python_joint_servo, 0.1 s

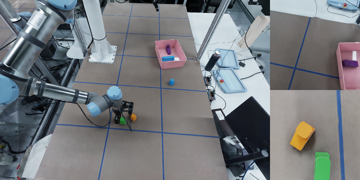R joints 59 -121 104 -46 126 44, 283 -742 93, 1 -1 -100, -7 -100 1, 88. L joints -48 -127 -126 -64 -98 -68, 523 248 369, 42 8 -91, 20 -98 0, 88. Camera 423 -1137 1021, -4 56 -83, 100 8 0
right.servo_j([1.037, -2.111, 1.807, -0.802, 2.196, 0.762])
right.gripper.move(0.088)
left.servo_j([-0.830, -2.208, -2.197, -1.117, -1.716, -1.188])
left.gripper.move(0.088)

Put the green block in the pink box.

right.servo_j([0.968, -2.165, 1.817, -0.708, 2.179, 0.895])
left.gripper.move(0.087)
